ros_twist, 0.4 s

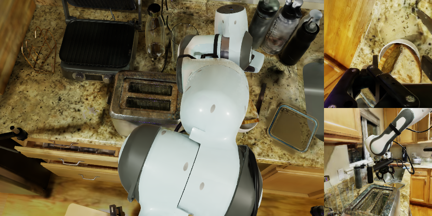R 555 -134 168, -28 -26 -92, 76 52 -38, 67. Camera 93 -14 1056, 40 11 -91, 26 -97 0

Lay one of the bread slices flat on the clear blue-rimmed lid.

twist: {linear: {x: 0.045, y: -0.078, z: -0.051}, angular: {x: 0.11, y: -0.02, z: -0.22}}
gripper: {position: 0.067}
